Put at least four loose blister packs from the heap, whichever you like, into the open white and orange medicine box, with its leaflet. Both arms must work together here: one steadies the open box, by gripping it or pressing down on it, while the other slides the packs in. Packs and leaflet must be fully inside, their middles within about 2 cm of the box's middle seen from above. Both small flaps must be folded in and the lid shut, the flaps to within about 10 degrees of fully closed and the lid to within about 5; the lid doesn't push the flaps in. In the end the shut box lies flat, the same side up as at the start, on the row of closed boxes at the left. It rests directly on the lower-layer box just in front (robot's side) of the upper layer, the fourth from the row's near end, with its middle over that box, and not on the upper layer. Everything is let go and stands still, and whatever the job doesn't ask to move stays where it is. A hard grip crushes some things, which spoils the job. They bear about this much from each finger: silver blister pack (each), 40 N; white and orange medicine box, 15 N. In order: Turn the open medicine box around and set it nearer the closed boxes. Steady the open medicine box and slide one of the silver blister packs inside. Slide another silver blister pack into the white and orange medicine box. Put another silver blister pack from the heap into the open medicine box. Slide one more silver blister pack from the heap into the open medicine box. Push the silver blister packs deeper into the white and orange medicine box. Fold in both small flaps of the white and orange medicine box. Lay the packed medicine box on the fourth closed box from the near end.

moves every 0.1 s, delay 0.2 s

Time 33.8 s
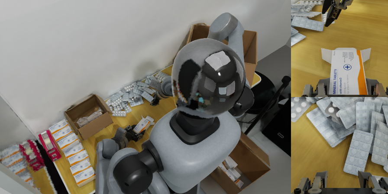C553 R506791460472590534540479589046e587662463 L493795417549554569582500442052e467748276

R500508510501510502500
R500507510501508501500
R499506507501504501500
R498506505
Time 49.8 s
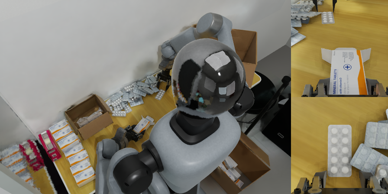C553 R523802485491598480412502548047e574658463 L493795417549554569582500442052e467748276

R504503497499500499487
R505503497499500499491
R505503496499500499493
R505503496499500499494
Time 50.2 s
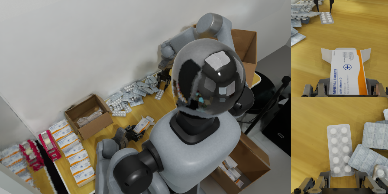C553 R523801485491598480412501548036e574659463 L493795417549554569582500442052e467748276

R505503496499500499494
R504494494500502499504
R503485491500504499500
R498478481500504500500
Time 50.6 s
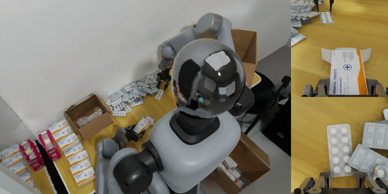C553 R523801485491598480413502548036e574658463 L493795417549554569582500442052e467748276

R493475474501504501500
R491482465
R491489464
R491492464500501500500
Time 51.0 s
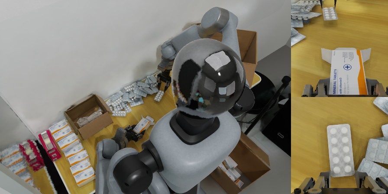C553 R522794476490598482415502553036e577651461 L493795417549554569582500442052e467748276

R493493477
R492496475
R491499473501501500500e503499500
R490499469500501500500e503501500
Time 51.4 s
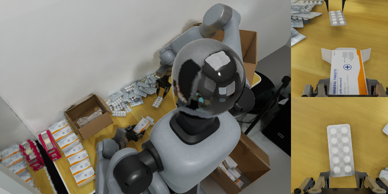C553 R520793464490598482416502555036e578647460 L493795417549554569582500442052e467748276

R491498474
R496499485
R496499488500501501500
R495500489
